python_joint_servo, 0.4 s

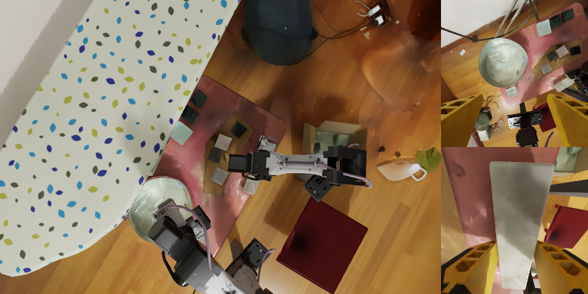R joints 39 98 57 -54 0 106, 202 -60 22, -7 -4 -100, -91 -40 8, 47. L joints 3 79 96 -86 5 13, 272 231 283, 36 -6 -93, -19 -98 -1, 94. Camera 272 81 1304, 6 -8 -99, -72 -69 1
right.servo_j([0.681, 1.717, 0.998, -0.937, -0.006, 1.844])
right.gripper.move(0.047)
left.servo_j([0.045, 1.381, 1.681, -1.509, 0.080, 0.233])
left.gripper.move(0.094)

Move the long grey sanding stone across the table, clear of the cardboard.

right.servo_j([0.444, 1.594, 0.949, -0.943, 0.009, 1.272])
right.gripper.move(0.036)
left.servo_j([-0.135, 1.471, 1.660, -1.545, 0.013, 0.315])
